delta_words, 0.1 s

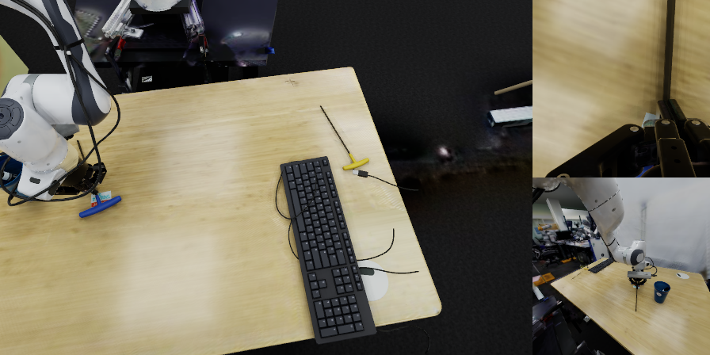R -444 803 374, -2 100 8, 88 -2 48, 5. Camera 820, 0 89 45, 100 -1 0

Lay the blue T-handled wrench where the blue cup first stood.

R left 1 up 6 near 12 tipnear 2 close 5
